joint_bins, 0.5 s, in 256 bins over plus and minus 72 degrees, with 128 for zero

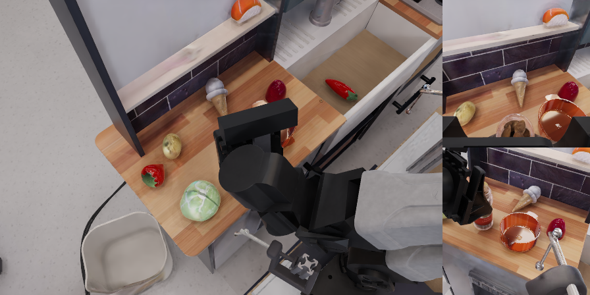R joints 31 59 10 13 47 28, 256 26 161, 85 -34 -40, -37 -93 -1, 41. Camera 79 217 679, 34 -30 -89, -65 -76 1

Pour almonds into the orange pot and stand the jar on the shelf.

126 119 136 101 123 136 0
